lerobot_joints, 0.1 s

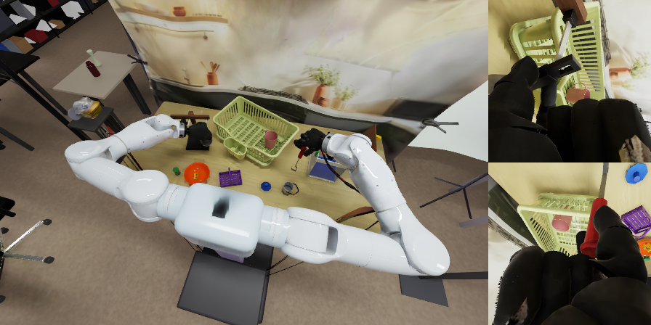R joints -73 -6 76 -122 -15 -25 30, 392 -223 337, -19 33 -93, -87 -50 0, 15, tips 19 -127 204, 13 -160 187, -4 -126 111, 10 -126 101, 20 -115 89. L joints 16 -12 6 -99 109 -3 40, 484 276 224, 54 8 -84, 18 -98 2, 15, tips 16 142 194, 19 162 183, -1 135 104, 16 126 89, 28 121 85. Camera -138 -92 1042, 50 12 -86, 24 -97 0
{"right_j1.pos": -72.9, "right_j2.pos": -6.2, "right_j3.pos": 76.2, "right_j4.pos": -122.4, "right_j5.pos": -15.1, "right_j6.pos": -24.7, "right_j7.pos": 29.6, "right_grip.pos": 16, "right_thumb_x.pos": 19.2, "right_thumb_y.pos": -126.8, "right_thumb_z.pos": 204.5, "right_index_x.pos": 12.5, "right_index_y.pos": -159.6, "right_index_z.pos": 187.3, "right_middle_x.pos": -4.4, "right_middle_y.pos": -125.7, "right_middle_z.pos": 110.7, "right_ring_x.pos": 9.8, "right_ring_y.pos": -126.2, "right_ring_z.pos": 101.3, "right_little_x.pos": 19.9, "right_little_y.pos": -115.5, "right_little_z.pos": 89.1, "left_j1.pos": 16.2, "left_j2.pos": -12.0, "left_j3.pos": 5.9, "left_j4.pos": -98.8, "left_j5.pos": 109.5, "left_j6.pos": -3.4, "left_j7.pos": 39.7, "left_grip.pos": 16, "left_thumb_x.pos": 15.9, "left_thumb_y.pos": 142.1, "left_thumb_z.pos": 193.5, "left_index_x.pos": 19.2, "left_index_y.pos": 162.3, "left_index_z.pos": 183.4, "left_middle_x.pos": -1.3, "left_middle_y.pos": 134.6, "left_middle_z.pos": 104.1, "left_ring_x.pos": 15.9, "left_ring_y.pos": 126.1, "left_ring_z.pos": 88.6, "left_little_x.pos": 28.5, "left_little_y.pos": 121.4, "left_little_z.pos": 84.9}

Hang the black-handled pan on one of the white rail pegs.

{"right_j1.pos": -72.9, "right_j2.pos": -6.2, "right_j3.pos": 76.2, "right_j4.pos": -122.4, "right_j5.pos": -15.1, "right_j6.pos": -24.7, "right_j7.pos": 29.6, "right_grip.pos": 0, "right_thumb_x.pos": 18.8, "right_thumb_y.pos": -127.6, "right_thumb_z.pos": 204.4, "right_index_x.pos": 12.4, "right_index_y.pos": -159.9, "right_index_z.pos": 187.5, "right_middle_x.pos": -4.4, "right_middle_y.pos": -125.7, "right_middle_z.pos": 110.6, "right_ring_x.pos": 9.8, "right_ring_y.pos": -126.2, "right_ring_z.pos": 101.3, "right_little_x.pos": 19.9, "right_little_y.pos": -115.5, "right_little_z.pos": 89.1, "left_j1.pos": 16.5, "left_j2.pos": -13.1, "left_j3.pos": 6.2, "left_j4.pos": -97.3, "left_j5.pos": 109.6, "left_j6.pos": -2.8, "left_j7.pos": 39.8, "left_grip.pos": 0, "left_thumb_x.pos": 15.8, "left_thumb_y.pos": 142.3, "left_thumb_z.pos": 193.5, "left_index_x.pos": 19.2, "left_index_y.pos": 162.3, "left_index_z.pos": 183.4, "left_middle_x.pos": -1.3, "left_middle_y.pos": 134.6, "left_middle_z.pos": 104.1, "left_ring_x.pos": 15.9, "left_ring_y.pos": 126.1, "left_ring_z.pos": 88.6, "left_little_x.pos": 28.4, "left_little_y.pos": 121.4, "left_little_z.pos": 84.9}
